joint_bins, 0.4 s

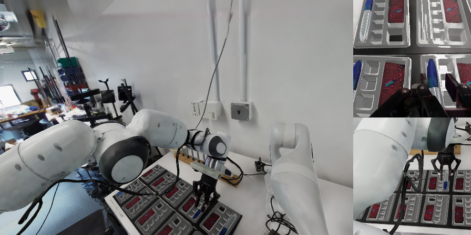R joints -4 71 8 -56 -12 83 -5, 562 -28 42, -68 -11 -72, -17 99 1, 31. Camera 290 -402 644, 50 80 -34, 81 -57 -16

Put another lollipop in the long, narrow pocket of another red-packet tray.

122 85 134 69 130 179 135 107
